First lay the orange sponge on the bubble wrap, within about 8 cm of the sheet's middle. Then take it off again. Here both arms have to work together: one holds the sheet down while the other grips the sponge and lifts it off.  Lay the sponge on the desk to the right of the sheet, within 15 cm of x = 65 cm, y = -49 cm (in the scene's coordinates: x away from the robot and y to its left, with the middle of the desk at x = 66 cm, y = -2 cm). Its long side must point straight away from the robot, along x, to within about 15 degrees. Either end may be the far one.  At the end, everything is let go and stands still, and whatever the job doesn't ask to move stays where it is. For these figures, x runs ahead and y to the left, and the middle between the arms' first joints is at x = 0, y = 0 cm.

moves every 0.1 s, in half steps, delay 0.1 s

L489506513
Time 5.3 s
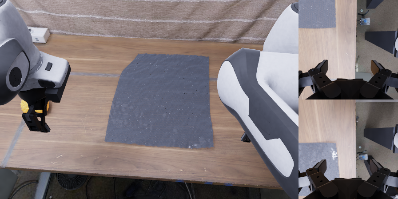C552 R565636339498600502488502401085e554555219 L440638348502600502491502400085e430554229

L477512525500498500500
L458524546500496500500
L449530559498496500500
L436538573498494500500
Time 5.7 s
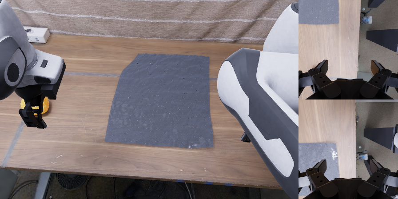C552 R565636339498600502488502401085e554555219 L435641354502600502493502400085e431552236

L428540584498494500500
L422542588500494502500
L424542586500494502500
L426542586500494500500
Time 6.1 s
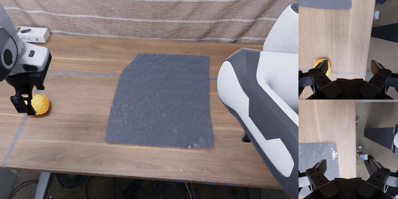C552 R565636339498600502488502401085e554555219 L420650370501600501498501400085e431547257

L426542586498494500500
L426542588498494500500
L428542586498494500500
L428546584500494500500
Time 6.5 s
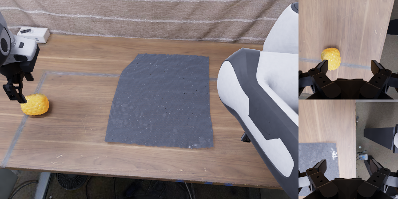C552 R565636339498600502488502401085e554555219 L404659387500600500503500400085e428548280

L426550584500494500500
L440556573500494500500
L449560563498494498500
L468556540
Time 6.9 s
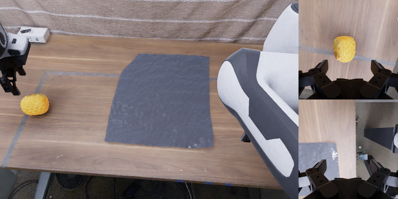C552 R565636339498600502488502401085e554555219 L391670403500600500508500400085e425555300

L477552527500498500500
L493542512
L498536506
L500520502
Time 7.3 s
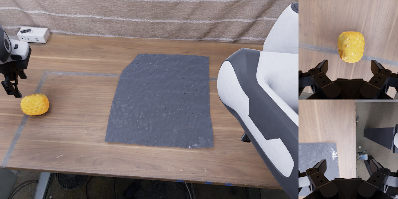C552 R565636339498600502488502401085e554555219 L387680407500600500509500400085e423560309

L500506502
hold
hold
hold
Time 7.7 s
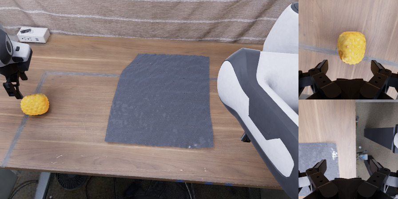C552 R565636339498600502488502401085e554555219 L387682407500600500509500400085e423561311

hold
L496516496
L492532494
L490554493
L492562494
L496564498
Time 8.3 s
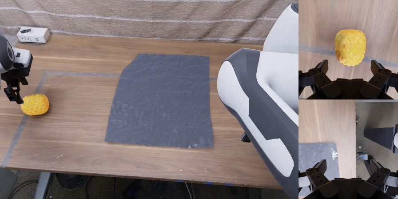C552 R565636339498600502488502401085e554555219 L385689406500600499509499400085e422563313

L498562502
L500554502
L500546504
L498528504
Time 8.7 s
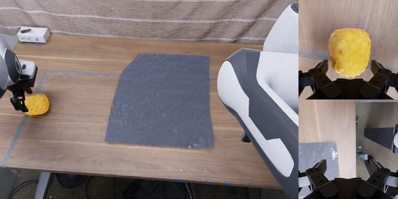C552 R565636339498600502488502401085e554555219 L385701406500600499509499400085e421568319

L498518504
L500504502500500500460
L500496500500500500460
L500494500500500500460
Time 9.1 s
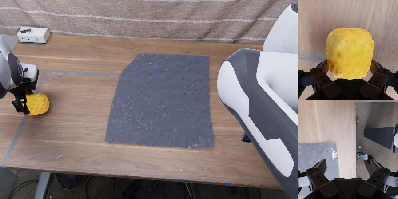C552 R565636339498600502488502401085e554555219 L385704406500600500509500400077e420570321

L500498500500500500460
L500500500500500500460
L500500500500500500460
L500486500500500500460
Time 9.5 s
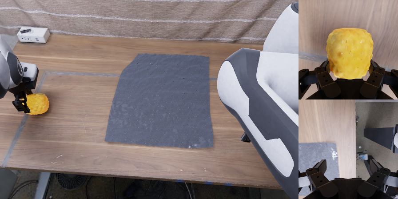C552 R565636339498600502488502401085e554555219 L385704406500600500509500400070e421569320

L500472500
L508446500
L516430499
L556428505
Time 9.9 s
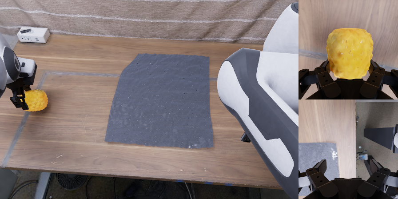C552 R565636339498600502488502401085e554555219 L386696407501600500509500400070e422566317

L591434512
L621464516
L623484516
L619500516
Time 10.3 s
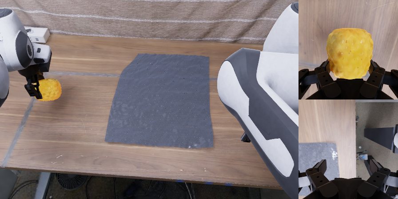C552 R565636339498600502488502401085e554555219 L405685409501600500509500400070e428561311

L621500518
L623498522
L623500522
L621502522
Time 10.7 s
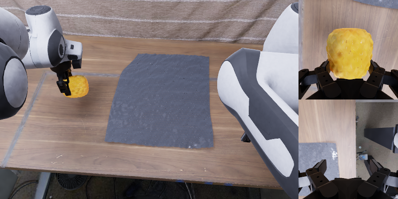C552 R565636339498600502488502401085e554555219 L429685413501600500509500400070e434561311

L621502522
L623500522
L621500522
L623502522
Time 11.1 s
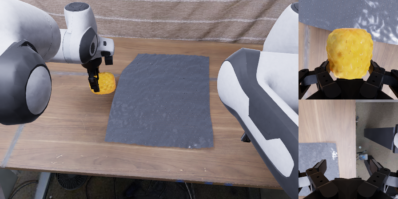C552 R565636339498600502488502401085e554555219 L458685417501600500509500400070e443564315

L623502524
L623502524
L621500524
L621502524
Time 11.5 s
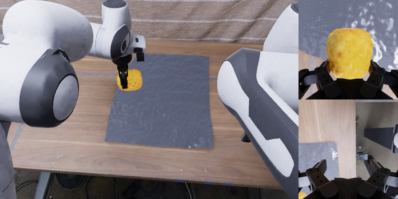C552 R565636339498600502488502401085e554555219 L485685421501600500509500400070e452570319

L623504524
L619522524
L613538522
L579556518
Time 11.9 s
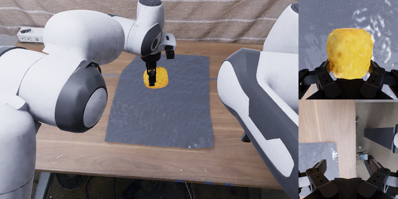C552 R565636339498600502488502401085e554555219 L510688425501600500509500400070e461581325

L549562516
L516552509
L506542508
L502526502
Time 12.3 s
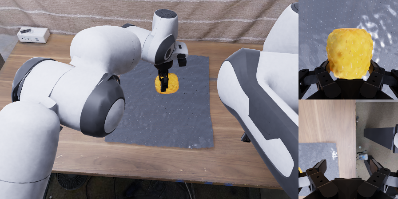C552 R565636339498600502488502401085e554555219 L519700427500600499509499400070e467592330

L502518502
L502508502
hold
hold
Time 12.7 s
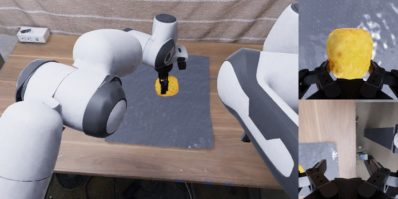C552 R565636339498600502488502401085e554555219 L519703427501600499509499400070e467594330

hold
hold
hold
hold
R493508516 L498502500500500500515
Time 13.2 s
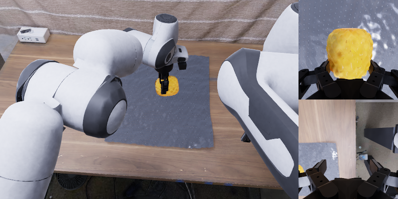C552 R565636339498600502488502401085e554555220 L520703427500600500509500400070e468594330

R484514533500498500500 L498502500500500500515
R469526562500496500500 L500488500500500500515
R462532576498496500500 L500470500500500500509
R453540594498494500500 L500440498
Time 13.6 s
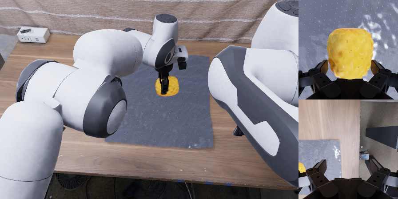C552 R561640346498600502491502400085e555551228 L520702428500600500509500400085e467593330

R447544607500494498500 L498422496
R444546615500494498500 L469422478500500494500
R445546613498494500500 L440432459497500488500
R447544611498494500500 L407468439497500480460
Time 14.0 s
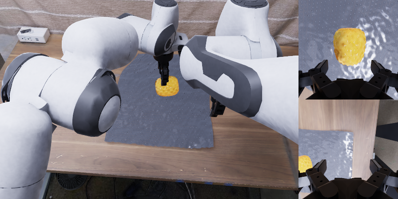C552 R550649367498600501496501400085e555547253 L517687426502600500509500400085e464584326

R447544613500494498500 L399494437499500474460
R443546611500494498500 L400514431499500472460
R445546611500494498500 L402512431499502472460
R449546613500494500500 L411522438499502476460
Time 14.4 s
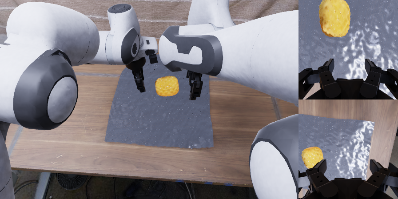C552 R538659390499600501501501400085e554551280 L496686414519598498510496401057e449568318

R447546613500494498500 L419544442499500476460
R445550611498494498500 L448574459499500486460
R447554609498494498500 L471582475502500494468
R455556594498494500500 L498568494502500500478
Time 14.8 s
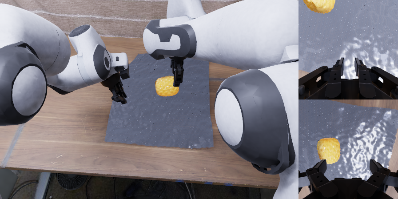C552 R527669412499600501506501400085e552562302 L480696404531595497509494401017e441565316

R464558582498494498500 L504556498500500500488
R475556553 L498534500
R482556537500498498500 L500524502
R495546516 L500512500
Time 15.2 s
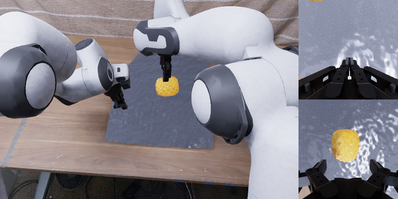C552 R520682426500600500509500400085e549576317 L480707403531595497509494401001e441569321

R498538508 L500504500
R500520504
R500506502
L502498496
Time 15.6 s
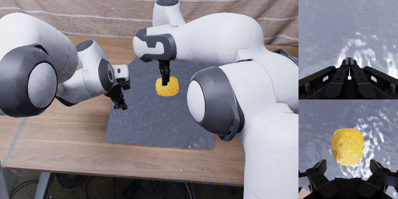C552 R520688427500600500510500400085e548580320 L480708404531595498509495401001e441570322

L502498496
hold
hold
hold
hold
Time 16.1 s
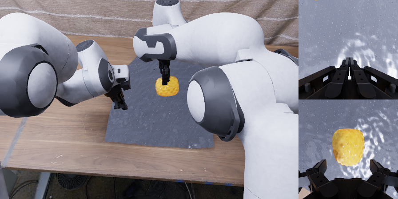C552 R520688427500600500510500400085e548580320 L481708404531595497509494401001e441570322

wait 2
R500518502 L500508500
R498534502 L500516500
R498556504 L500520500
R498562506 L500518504
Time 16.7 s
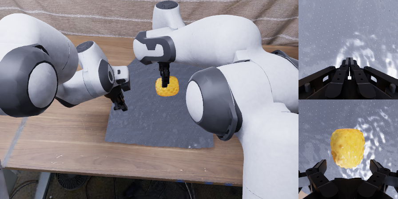C552 R520692427501600499509499400085e547581322 L480709403531595497509494401001e441570322

R500552504 L500510504
R500542504 L500508504
R498526504 L500508504
R498518504 L500506504
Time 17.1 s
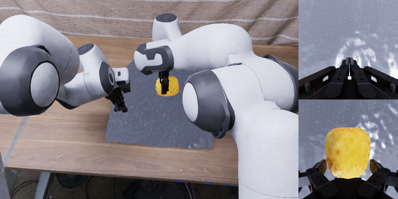C552 R520703427500600500509500400085e547586325 L481711403531595497509494401001e441571323

R498504504500500502460 L500506504
R500494502500500502460 L500506504
R500492502500500502460 L500506504
R500496498500500500460 L500506504
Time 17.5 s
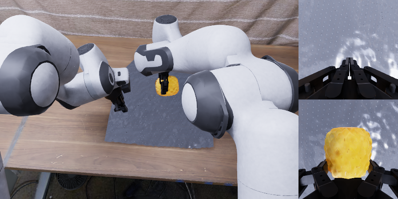C552 R520704428500600500509500400071e547587325 L481711403531595497509494401001e441572323

R498500498500500500460 L500506502
R498500500500500500460 L500506502
R500500500500500500460 L500506502
L500506502
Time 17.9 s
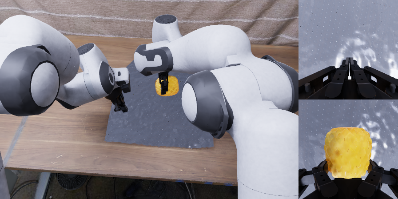C552 R520704428500600500509500400071e547587325 L481711403531595497509494401001e441572323

L500506502
L500506502
L500506502
L500506502
L500506502
L500506502
L500506502
R500484500 L500506502
R500470500 L500506502
R506440498500498500490 L500506502
R512424495 L500506502
R547416488498478502490 L500506502
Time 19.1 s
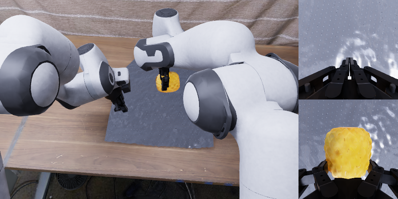C552 R521696428501600500510500400071e548583323 L481711403531595497509494401001e441572323

R579418482498460502490 L500506502
R617448476500456502490 L500506502
R627474474500454502490 L500506502
R625500472500452502490 L500506502
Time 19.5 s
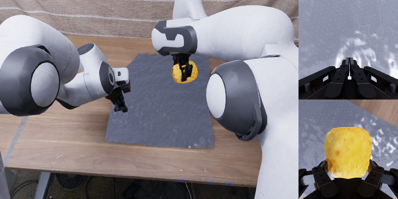C552 R539681425501600500536499407071e556573316 L481711403531595497509494401001e441572323

R627504476500454502490 L500506502
R629500476500454502490 L500506502
R627500474500454502490 L500506502
R625500476502454502490 L500506502
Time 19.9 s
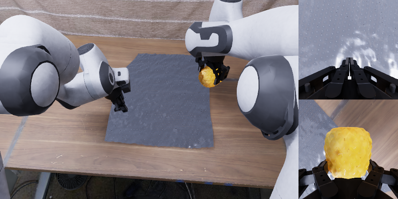C552 R567682419500600499566499425071e566569311 L481711403531595497509494401001e441572323

R627502476502452500490 L500506502
R627502476502452500490 L500506502
R627502478500454502490 L500506502
R627506478500454502490 L500492502
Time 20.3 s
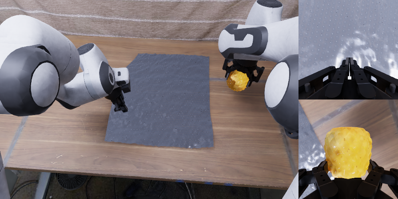C552 R595682414501600499588499452071e576569308 L481711403531595497509494401001e441571323

R627510480500454502490 L500478502
R617534482500456502490 L498446500
R609554485500460502490 L496420496
R572572492502478500490 L481406489500500500540
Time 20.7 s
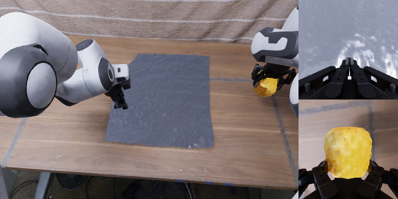C552 R618685409500600499598500480071e585571307 L481707404531595498509495401001e441570321

R540576500 L471408481500500500540
R506558504 L465428478498500502540
R500546504 L469442480498500502540
R504526504 L477462485500500500540
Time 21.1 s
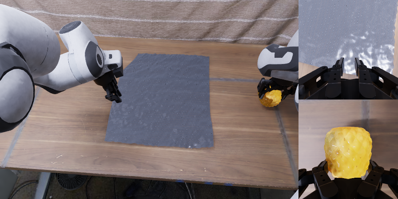C552 R629701408500600500599500489071e592579311 L476687401531595498509495401028e439559308

R502520502 L479470487500500500540
R500508504 L488484491500500500540
L498492496500500500534
L500502500500500500525
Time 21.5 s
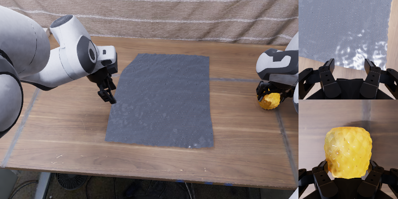C552 R629704408500600500599500489071e593581312 L473682399532595498509495401065e438556304

L500502500500500500515
L500500502500500500506
hold
hold
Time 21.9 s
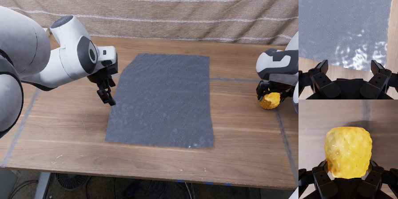C552 R629704408500600500599500489071e593581312 L473682399532595498509495401085e438556304

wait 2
R500502500500500500514
R500504500500500500514
R500490500500500500514
R500474500500500500509
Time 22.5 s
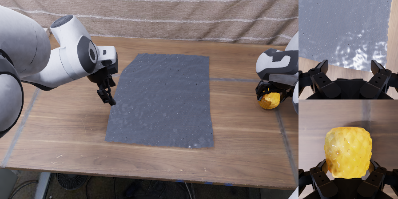C552 R629704408500600500599500489081e593581312 L473682399532595498509495401085e438556304

R498446498
R496430496
R496416496
R498410494
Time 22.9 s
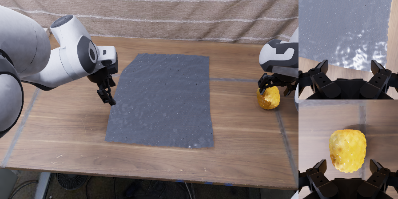C552 R629693409501600500599499489085e591577309 L473682399532595498509495401085e438556304

R498420494
R496432496
R496454498
R498462498
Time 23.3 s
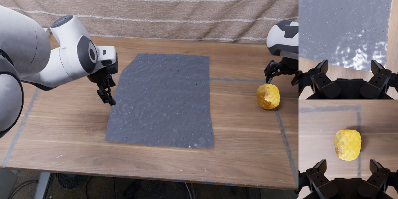C552 R629678408501600500599499489085e588571305 L473682399532595498509495401085e438556304

R500478496
R498492496
R498504496
R498502498
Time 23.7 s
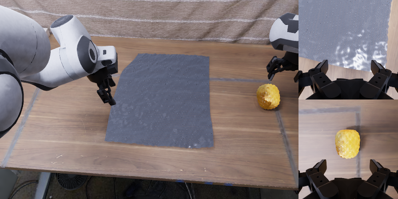C552 R629674408501600500599499489085e587569304 L473682399532595498509495401085e438556304

hold
hold
hold
hold
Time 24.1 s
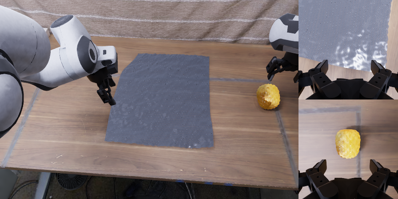C552 R629674408500600500599500489085e587569304 L473682399532595498509495401085e438556304

hold
hold
hold
hold
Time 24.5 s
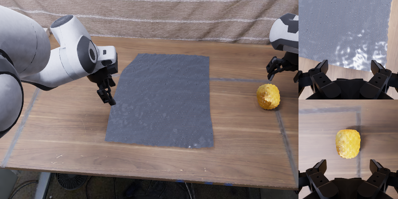C552 R629674408500600500599500489085e588569304 L473682399532595498509495401085e438556304

hold
hold
hold
hold
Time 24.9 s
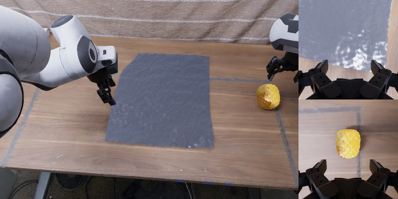C552 R629674408500600500599500489085e588569303 L473682399532595498509495401085e438556304

done
